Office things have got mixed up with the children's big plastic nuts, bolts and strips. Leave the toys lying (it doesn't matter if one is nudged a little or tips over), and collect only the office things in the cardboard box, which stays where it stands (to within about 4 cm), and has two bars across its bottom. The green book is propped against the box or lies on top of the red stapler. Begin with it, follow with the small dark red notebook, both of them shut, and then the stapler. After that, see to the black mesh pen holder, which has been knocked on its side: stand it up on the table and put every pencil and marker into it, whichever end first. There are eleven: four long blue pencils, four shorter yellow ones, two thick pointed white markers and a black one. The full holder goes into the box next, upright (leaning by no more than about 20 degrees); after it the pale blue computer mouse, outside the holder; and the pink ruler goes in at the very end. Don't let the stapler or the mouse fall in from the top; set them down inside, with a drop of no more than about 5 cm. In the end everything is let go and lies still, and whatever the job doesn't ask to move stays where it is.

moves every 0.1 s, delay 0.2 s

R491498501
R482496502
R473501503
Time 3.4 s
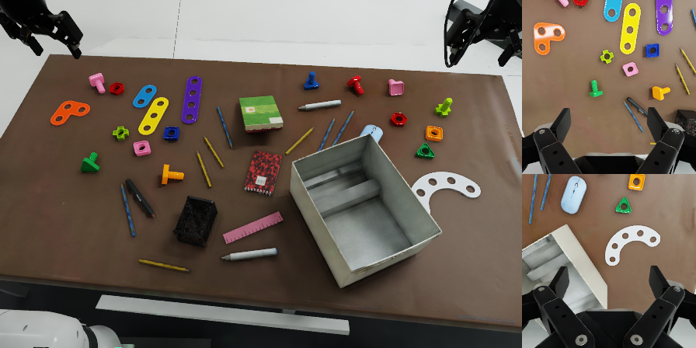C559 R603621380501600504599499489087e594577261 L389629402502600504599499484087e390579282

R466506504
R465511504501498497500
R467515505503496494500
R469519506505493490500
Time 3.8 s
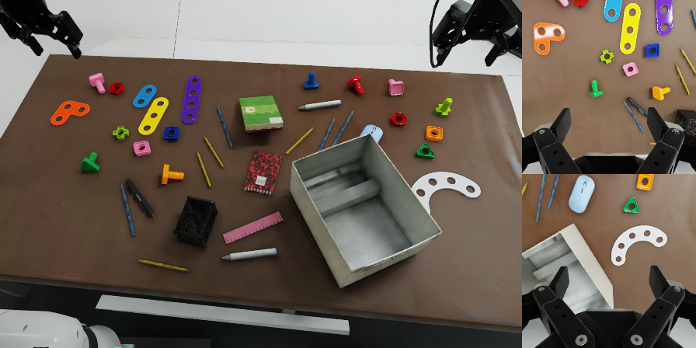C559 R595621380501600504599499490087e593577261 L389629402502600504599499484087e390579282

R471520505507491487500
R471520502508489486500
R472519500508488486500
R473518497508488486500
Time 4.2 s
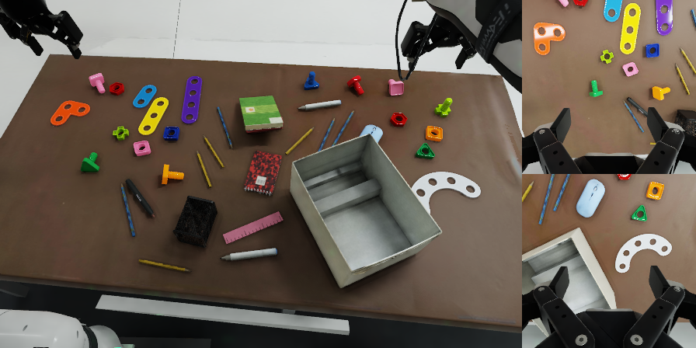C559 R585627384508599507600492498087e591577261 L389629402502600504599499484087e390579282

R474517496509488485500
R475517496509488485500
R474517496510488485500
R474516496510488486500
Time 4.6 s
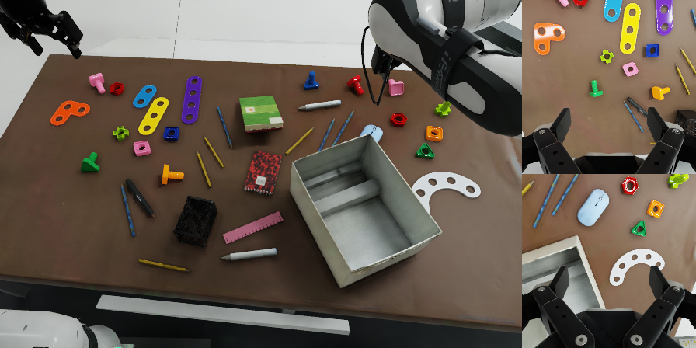C559 R575634385520597515597478511087e589577259 L389629402502600504599499484087e390579282

R474516496510487486500
R475516497509487486500
R475515497509487486500
R475515498510487486500
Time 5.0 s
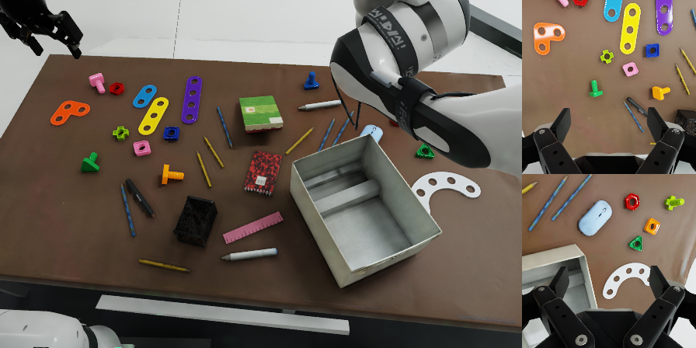C559 R565640386531592525591464522087e587576258 L389629402502600504599499484087e390579282

R474515500510487486500
R473516501510487486500
R472517502509487486500
R470518504509487487500
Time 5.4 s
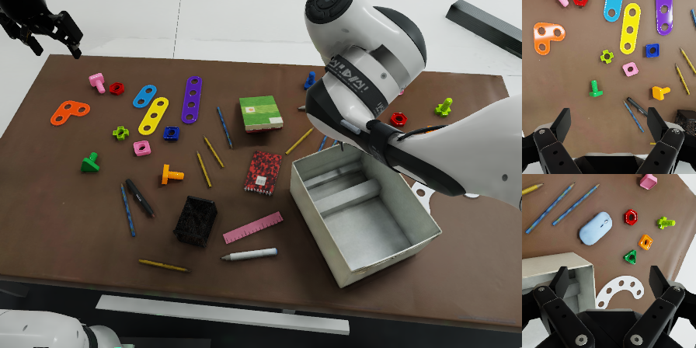C559 R556646386539585535581450531087e585577257 L389629402502600504599499484087e390579282

R469519506509487487500
R468520508509487487463
R468521508509487487463
R467521508508487487463
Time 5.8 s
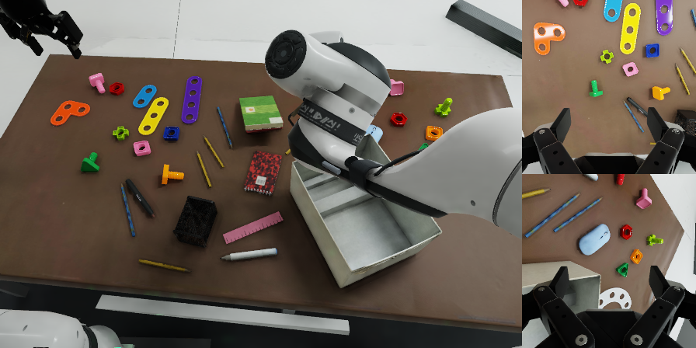C559 R548651386545576547568437537087e583577258 L389629402502600504599499484087e390579282

R466521508508486488478
R466520508508486488493
R466519508509486488500
R466519508509486488500
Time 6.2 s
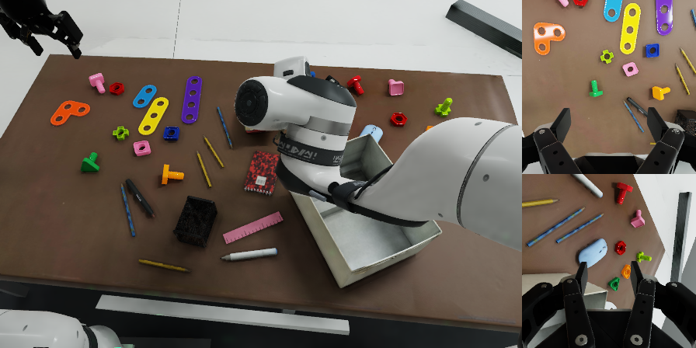C559 R538657388548566557553426541050e580578262 L389629402502600504599499484087e390579282

R465520507508486488500
R466520507508486488500
R466519507508487487500
R467518506508487487500
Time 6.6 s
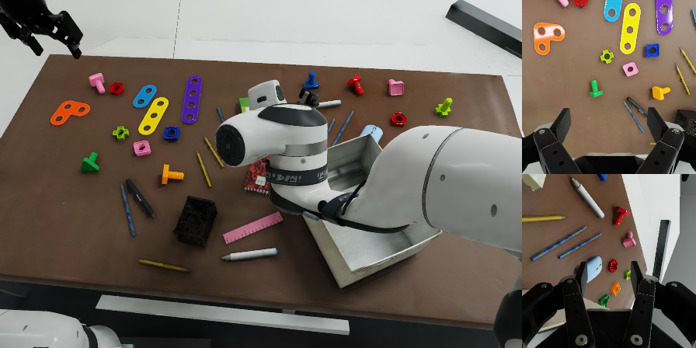C559 R528664389547556569537417542050e576581267 L389629402502600504599499484087e390579282

R466518506509488487500
R465517506509487487500
R465517507509487487500
R465517508508489489500
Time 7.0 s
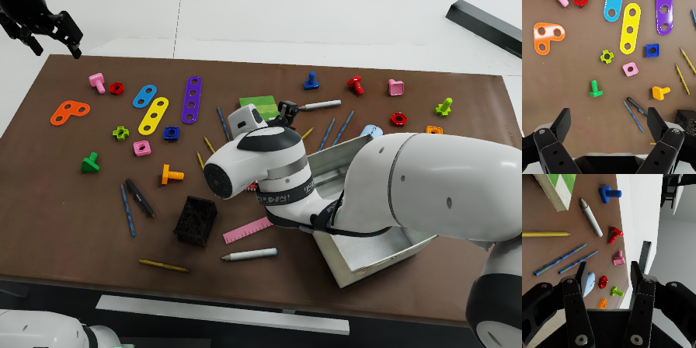C559 R519670390544545578519411541050e571584272 L389629402502600504599499484087e390579282

R465517509507490490500
R464517510506493494500
R463518511504496497500
R463519511503499499500
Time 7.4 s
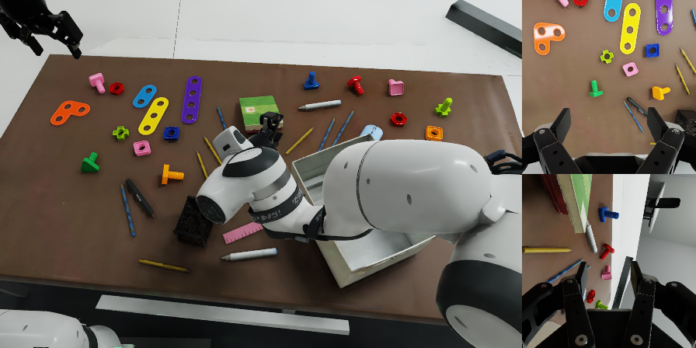C559 R510676391539535585503407537050e566588277 L389629402502600504599499484087e390579282

R463520512503500500500
R472514511503500500500
R475514512503499501500
R478513512503499501500
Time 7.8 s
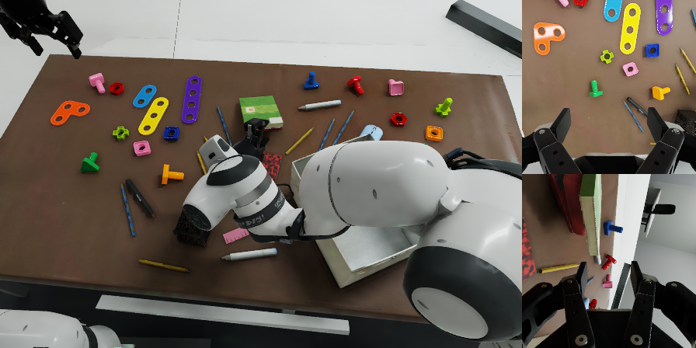C559 R501683392538534586500407537050e560593282 L389629402502600504599499484087e390579282

R480511512503499501500
R484507510503500501500
R488507510503500501500
R491506510503500501500
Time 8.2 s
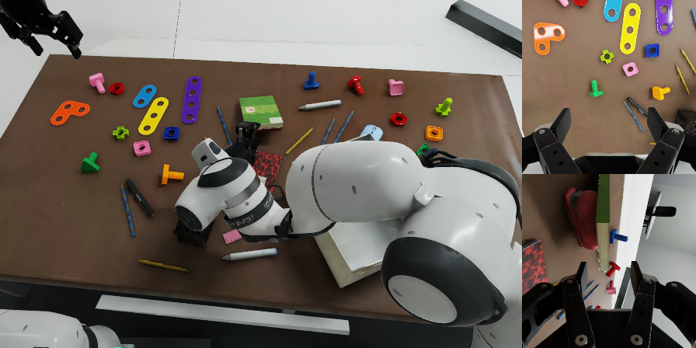C559 R496687394538534586500407537050e556598286 L389629402502600504599499484087e390579282

R493506510504500500500
R495506510504499500500
R495506510504499501500
R495506510503499501500
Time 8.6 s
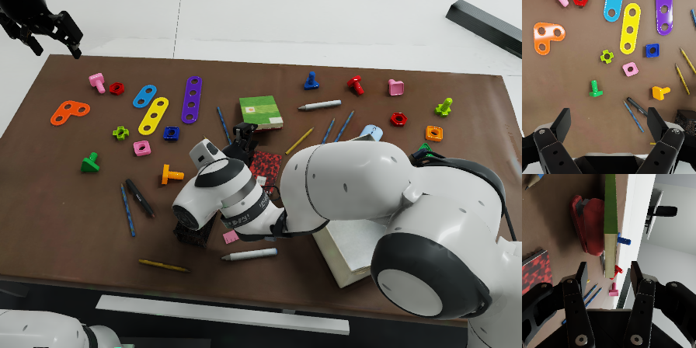C559 R494690396538534586500407537050e555601288 L389629402502600504599499484087e390579282

R494505510503499501500
R494503508503499501500
R494501507503499501500
R494499506503499501500
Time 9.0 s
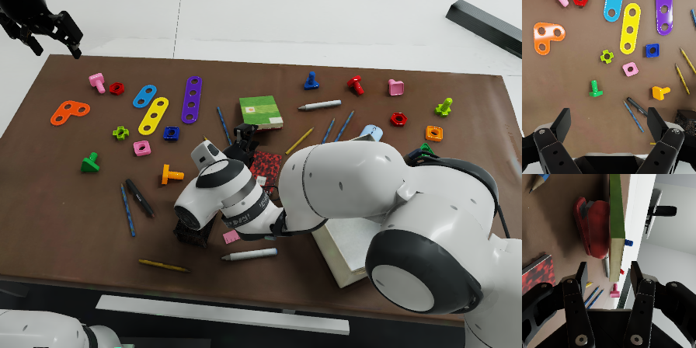C559 R495693397538534586500407537050e554602289 L389629402502600504599499484087e390579282

R494497506503499501500
R494497505503499501500
R495497505503499501500
R496499504
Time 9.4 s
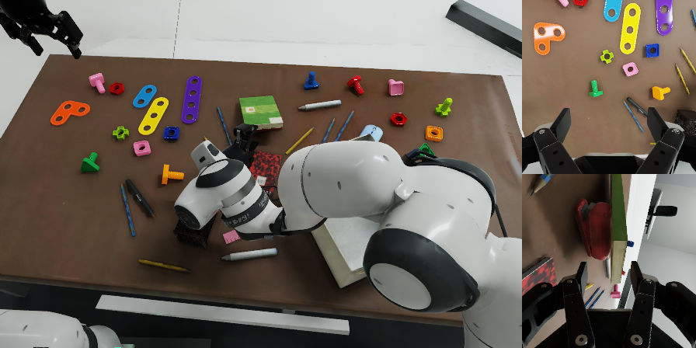C559 R494693397538534586500407536050e554603290 L389629402502600504599499484087e390579282

R497500503
R499500502
hold
hold
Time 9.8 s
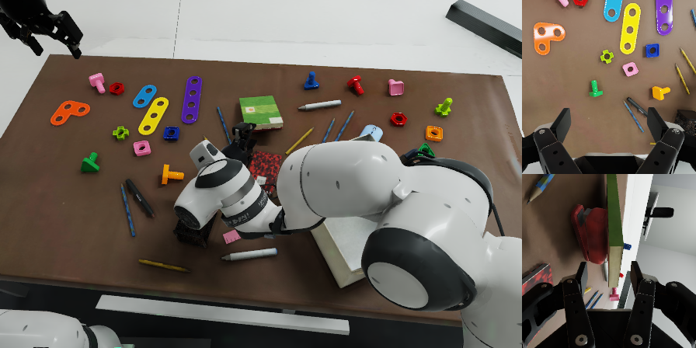C559 R493693399537532587500406534050e553604290 L389629402502600504599499484087e390579282

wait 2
R503502506
R506504513
R508507519
R509510523
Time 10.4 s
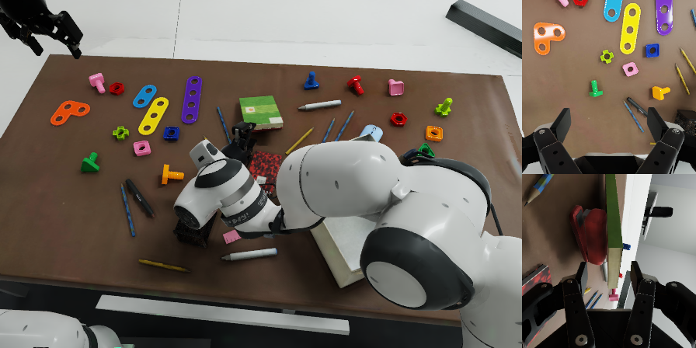C559 R493693399538531587500406534050e553604291 L389629402502600504599499484087e390579282

R507512521
R505512519
R502510515498499501500
R501507512498498501500
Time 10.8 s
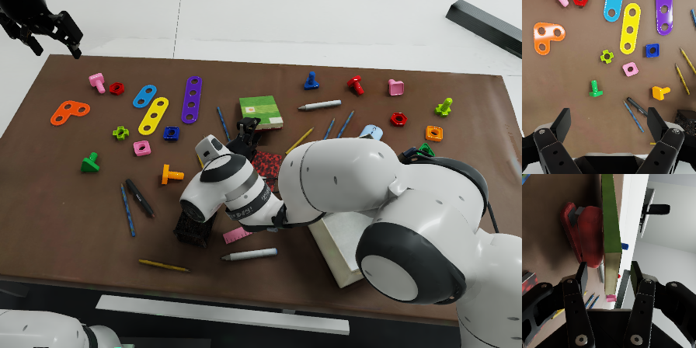C559 R497694405539530587499405532050e553606292 L389629402502600504599499484087e390579282

R499506508498498502500
R499505506497498502500
R499504505497498502500
R499504504498498501500
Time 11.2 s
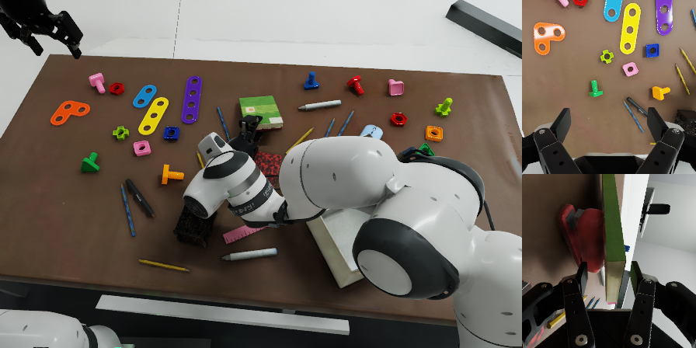C559 R498695407539529587499405532050e553608294 L389629402502600504599499484087e390579282

R499504504498499501460
R499504503498499501460
R499503503498499501460
R500502502498499501465
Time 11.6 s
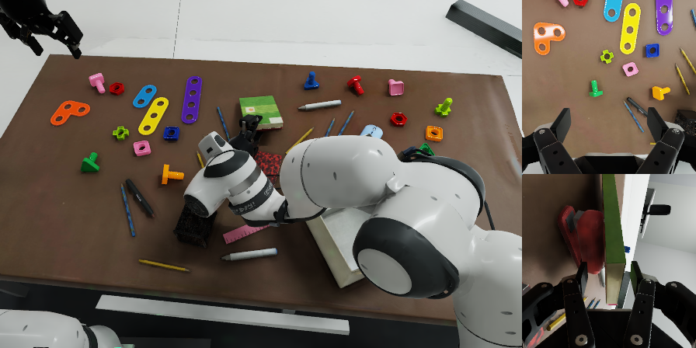C559 R498696408539530587500405532043e553608294 L389629402502600504599499484087e390579282

R500502501498499500481
R500502499499500500484
R499491498499500499484
R499480497499500499484
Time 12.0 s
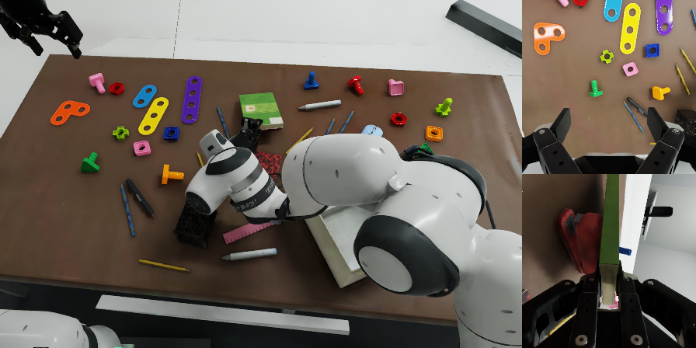C559 R498696409537531587501406533016e554608295 L389629402502600504599499484087e390579282

R500459497
R502438496
R506429493498505500490
R511429489496510501490
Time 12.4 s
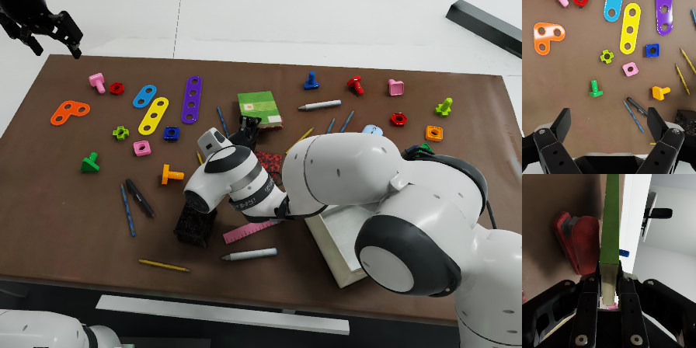C559 R496693410537531588500406533016e554607294 L389629402502600504599499484087e390579282

R515432483493517502490
R519435478492523502490
R522438472491526502490
R522441468490528503490
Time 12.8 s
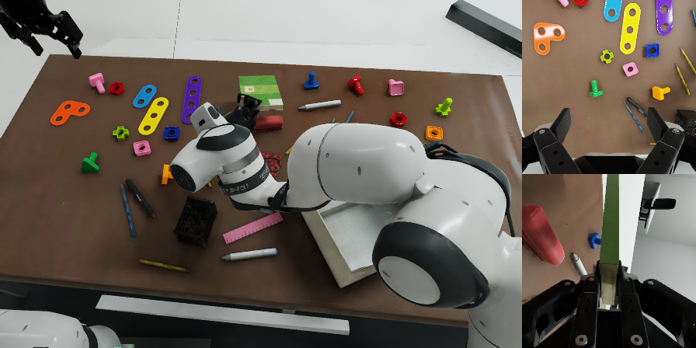C559 R498674409544535583505407536016e557601290 L389629402502600504599499484087e390579282

R525446463490528503490
R527449459489528503490
R526458458489526503490
R524466458490523503490
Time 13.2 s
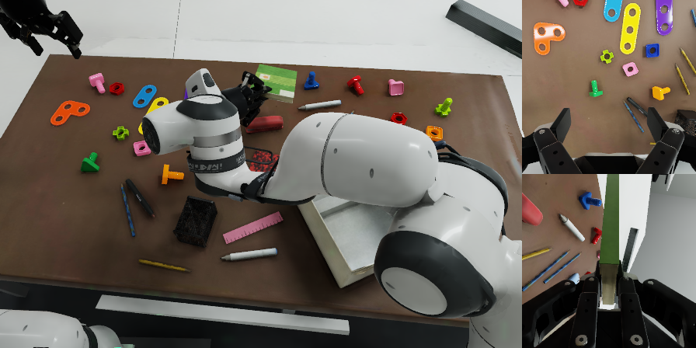C559 R505657402562542566519410540016e555600288 L389629402502600504599499484087e390579282

R522474460490521503490
R520480461491520502490
R520482461491519502490
R518484461491518502490
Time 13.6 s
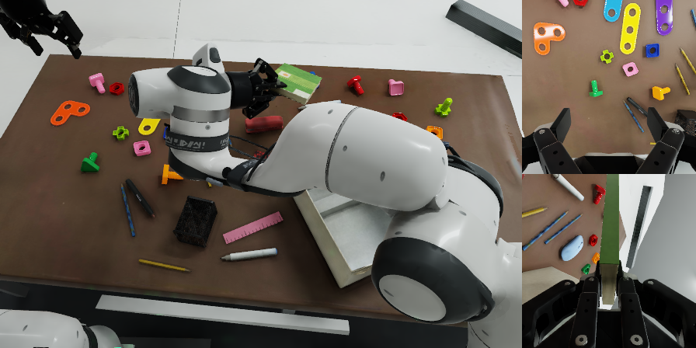C559 R513646393574548547531414540016e554600287 L389629402502600504599499484087e390579282

R518484460491518503490
R518483459491518503490
R519483459491519503490
R519483458491519503490
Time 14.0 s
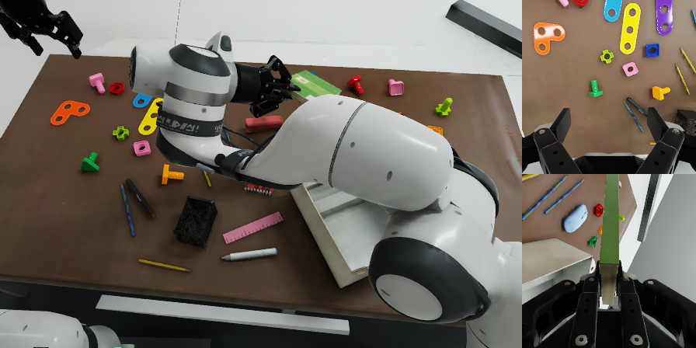C559 R520641385579553531540417539016e553601287 L389629402502600504599499484087e390579282

R519486458492519503490
R518488457492519503490
R519492457493519503490
R520496456493519503490
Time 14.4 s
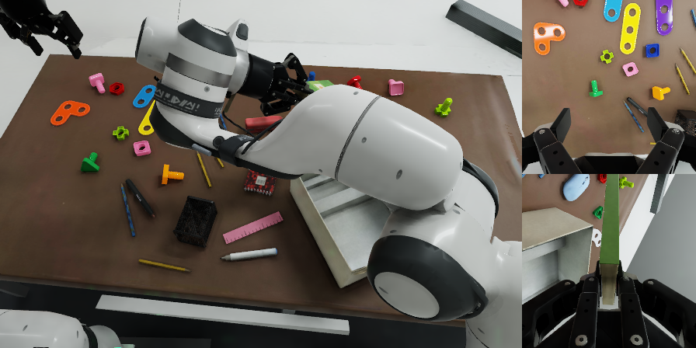C559 R527636376582556513548421537016e554601288 L389629402502600504599499484087e390579282

R514498465495514503490
R514501467495514502490
R514502467495513502490
R514502466495513502490
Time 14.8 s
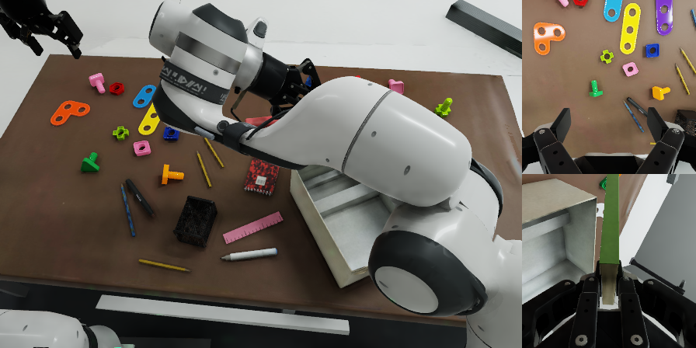C559 R533636369581558498555424534016e555601289 L389629402502600504599499484087e390579282

R511500470496510501490
R509500472497508501490
R508501473497507500490
R507501472497507500490
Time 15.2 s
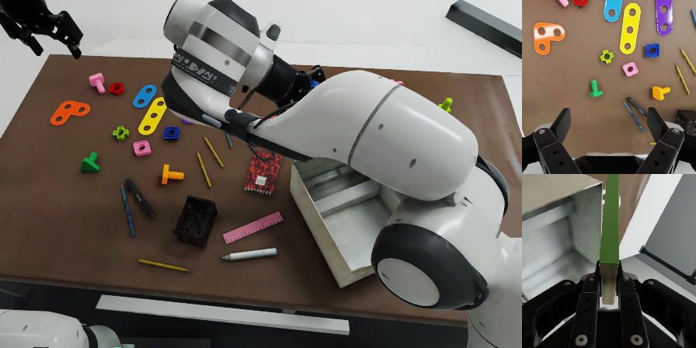C559 R536639366579560488560426530016e556601290 L389629402502600504599499484087e390579282

R508501473497507500490
R508500473497507500490
R509499473497507499490
R508499473497507499490
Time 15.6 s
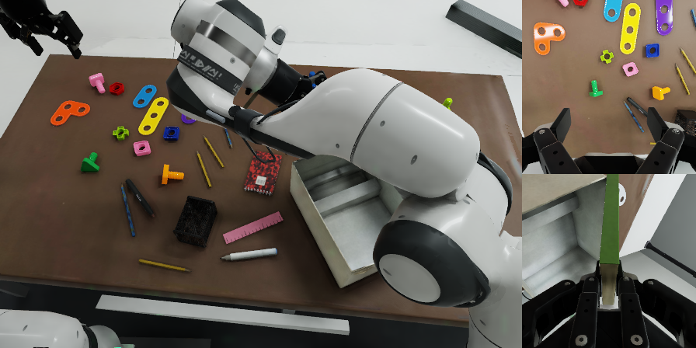C559 R537642364578561484562427529016e557601291 L389629402502600504599499484087e390579282

R507497474497506499490
R505494476497504499490
R504492477498503499490
R503491477498503500490
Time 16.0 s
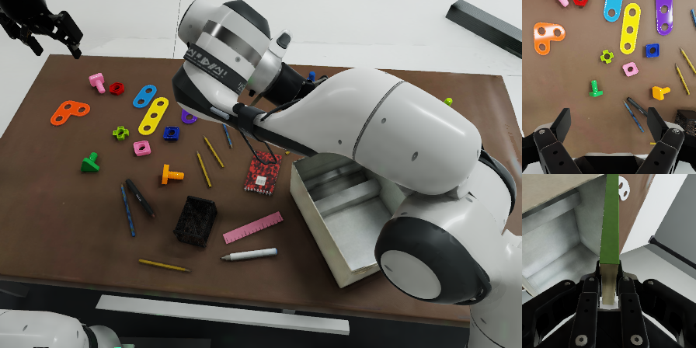C559 R538644363577561480564428527016e558601291 L389629402502600504599499484087e390579282

R502491477498503500490
R502491477498503500490
R503492481
R502494487
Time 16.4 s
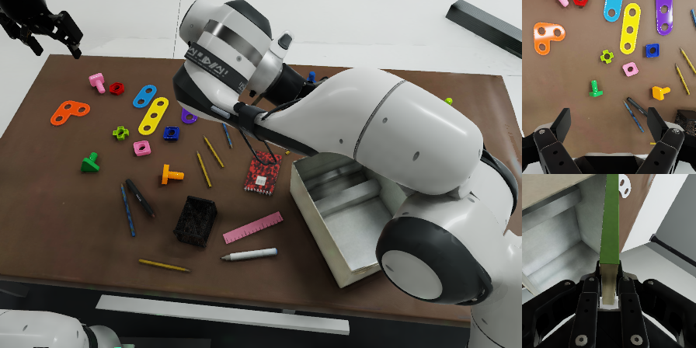C559 R539644361577561479564428527016e559601291 L389629402502600504599499484087e390579282

R501497492
R500500497
R499502500
R498503502
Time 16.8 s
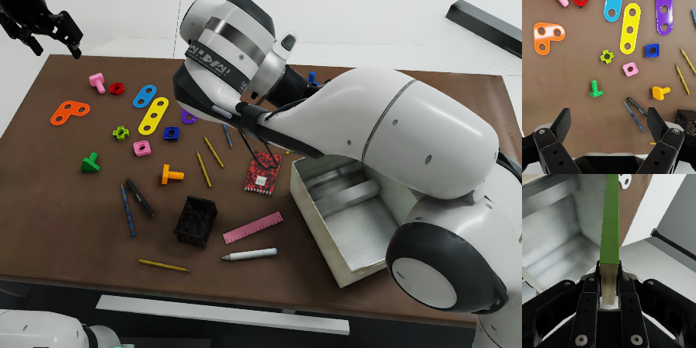C559 R539641357576560477565428527016e560598288 L389629402502600504599499484087e390579282

R498502503
R498502503
R497502503
R497502503
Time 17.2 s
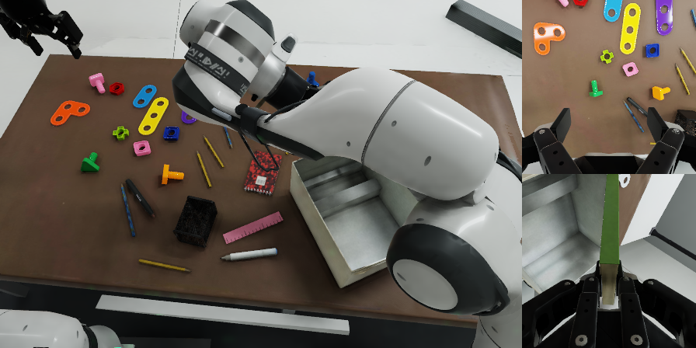C559 R540641357577560477564428527016e560597288 L389629402502600504599499484087e390579282

R497502503
R497502503
R497502503
R501513501
R504524500
R507534499
R511539498
R513540497
R513541498
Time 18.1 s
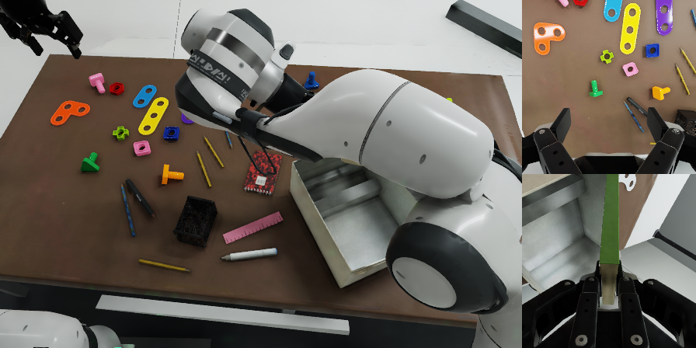C559 R539647357576560477564428526016e560598288 L389629402502600504599499484087e390579282

R512549501498498502490
R513557503497498503490
R512561504496498504482
R511560503496498505480
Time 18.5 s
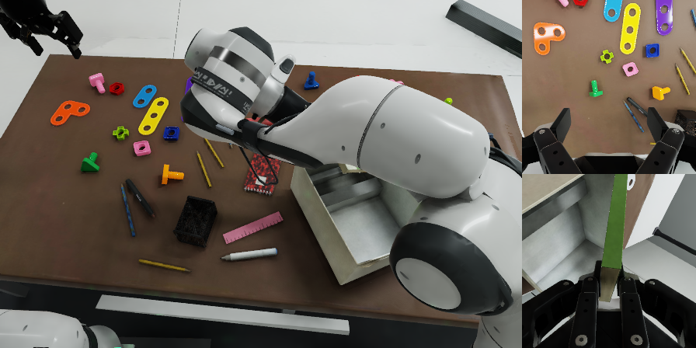C559 R540653356579558478562425523019e561597288 L389629402502600504599499484087e390579282

R508552501495498505478
R507541499496498504483
R507520498498499501484
R505508498499499501484
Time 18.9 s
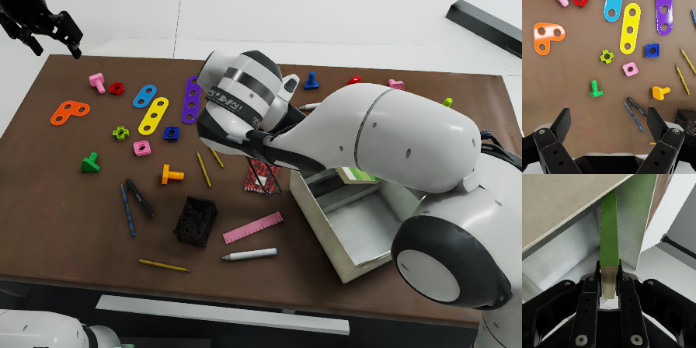C559 R542669358577560477564427525016e562597289 L389629402502600504599499484087e390579282

R503502498500499501484
R503502498
R503502498500499501524
R503502498500499501524
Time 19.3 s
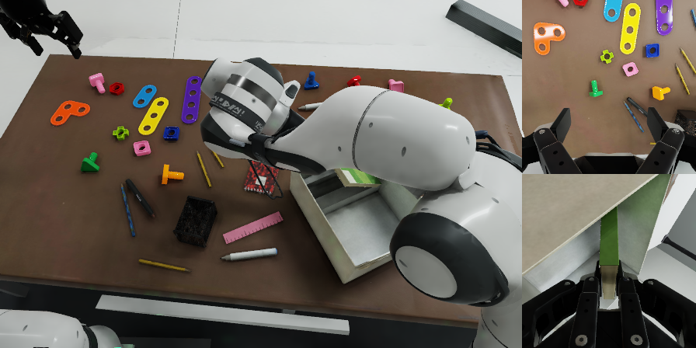C559 R543671358577559477564427526016e562598290 L389629402502600504599499484087e390579282

R503503498500499501524
R504502497499499501517
R504500497498500504510
R504499498497500507506
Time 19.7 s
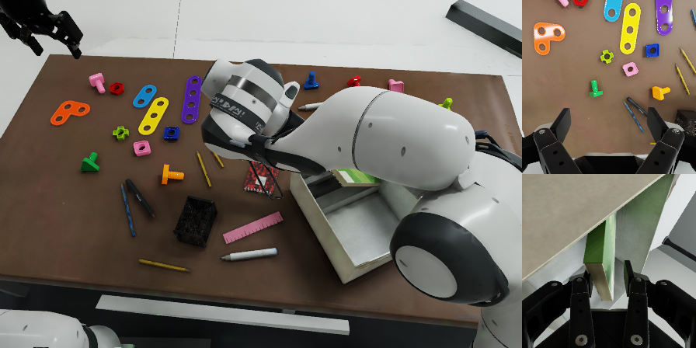C559 R543673358577560477564428526038e563598290 L389629402502600504599499484087e390579282

R504499499496500510506
R504500500494499512500
R503502500493498513506
R501504499493498512506
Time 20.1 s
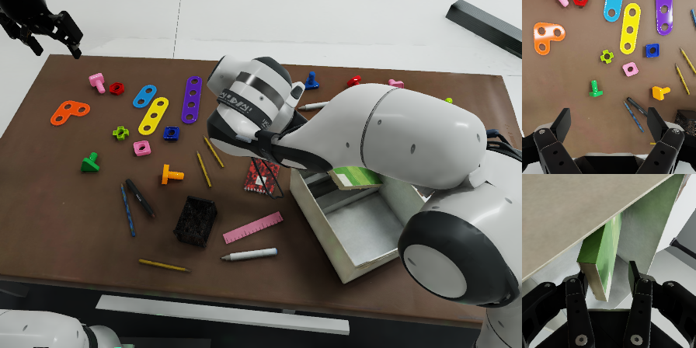C559 R543674357572564475569433526046e565596290 L389629402502600504599499484087e390579282

R499506498493498512506
R498508498493497513500
R497508498493497513507
R498508499493497512506
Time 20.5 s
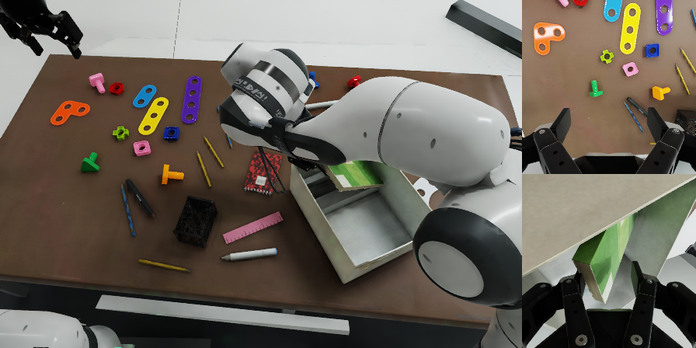C559 R543676357563572471577443529052e569594289 L389629402502600504599499484087e390579282

R498507499493497512506
R497508499493497513500
R497508499493497513500
R497507499494497513500
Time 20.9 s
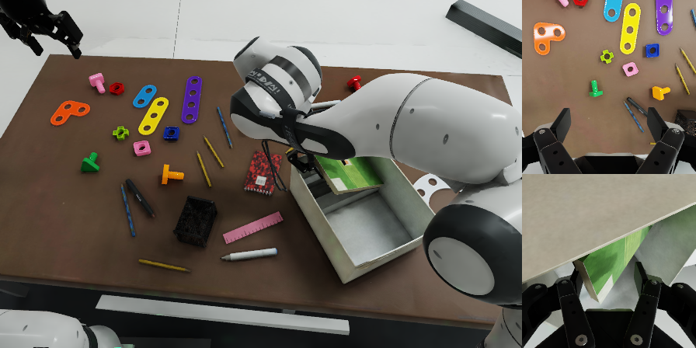C559 R542679356554578467584455532058e571592288 L389629402502600504599499484087e390579282

R497507499494497513500
R496508499493497514500
R496506499494497512500
R496504500494497511500
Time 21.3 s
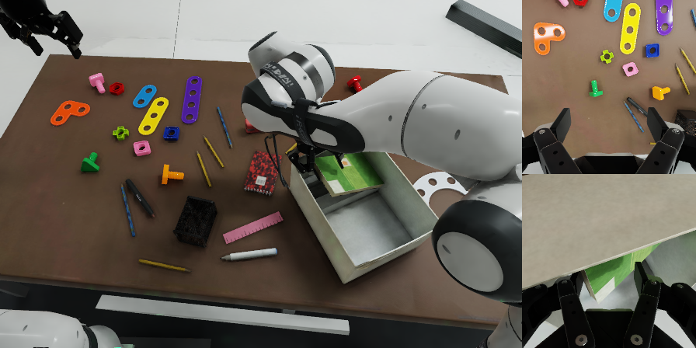C559 R541682356544582463589468534058e574592288 L389629402502600504599499484087e390579282

R495502501495496511500
R494501501495496511500
R493492505496497509500
R492483508497497506500
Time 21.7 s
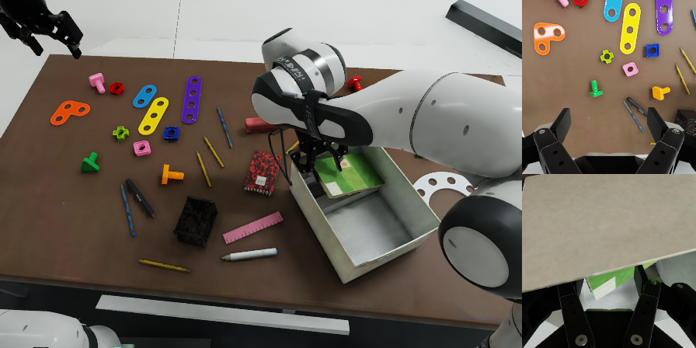C559 R539684356535585459591479535058e576591289 L389629402502600504599499484087e390579282

R492469510498497503500
R492458509498496502500
R486443510497497502500
R480434513497497501500
